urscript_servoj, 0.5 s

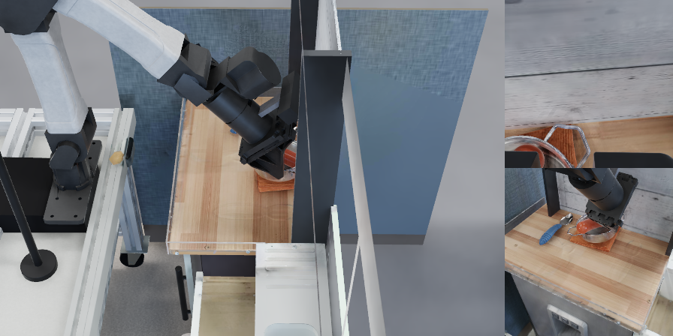R joints -4 86 46 -6 2 2, 362 -28 47, 68 -8 -73, -12 -99 0, 4. Camera 329 -830 881, -1 70 -72, 100 1 0
servoj([-0.0668, 1.5051, 0.7965, -0.1049, 0.0339, 0.0370])
rq_move(240)

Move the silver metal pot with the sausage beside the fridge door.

servoj([-0.0495, 1.5421, 0.7675, -0.0508, 0.0555, 0.0629])
rq_move(164)
